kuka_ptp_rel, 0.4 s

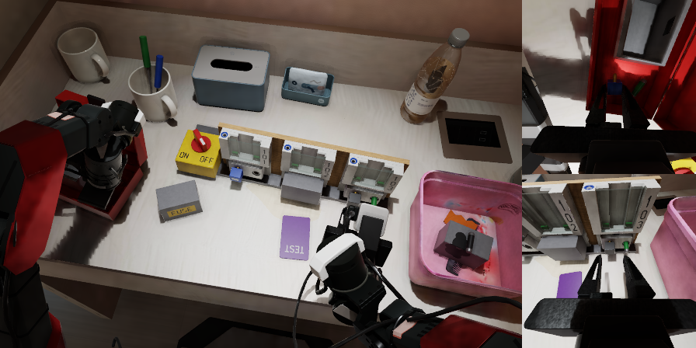R joints 48 109 -41 -32 -44 29, 349 -115 73, 92 -4 -39, -5 -100 -4, 33. L joints -7 122 -82 55 17 -92, 326 366 20, 1 34 -94, 100 -1 1, 21. Camera 46 -7 692, 49 10 -86, 21 -98 0

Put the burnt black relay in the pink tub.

R: PTP_REL {A1 -1.63, A2 4.45, A3 -0.40, A4 -6.05, A5 0.97, A6 -2.81}
R: GRIP(34.3)
L: PTP_REL {A1 0.21, A2 -0.39, A3 -5.66, A4 6.21, A5 0.01, A6 0.25}
L: GRIP(0.0)
